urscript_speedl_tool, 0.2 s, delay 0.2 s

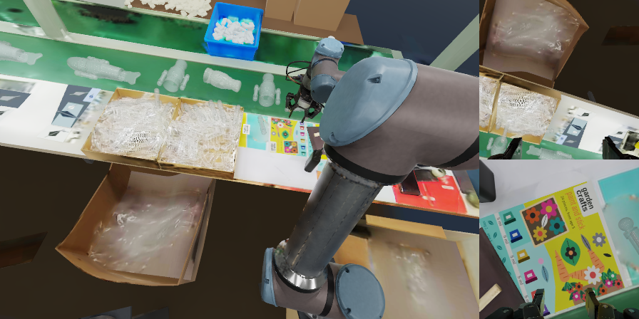R 302 685 614, -1 100 1, -90 -1 44, 49. L -423 326 217, -9 87 48, -98 1 -21, 87. Camera 757, 8 86 50, 100 -9 0

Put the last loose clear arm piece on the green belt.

speedl(in_tool([0.009, 0.105, 0.010, -0.02, 0.00, -0.71]), a=5) # right
rq_move(109) # right
speedl(in_tool([0.000, 0.000, 0.000, 0.00, 0.00, 0.00]), a=5) # left
rq_move(0) # left
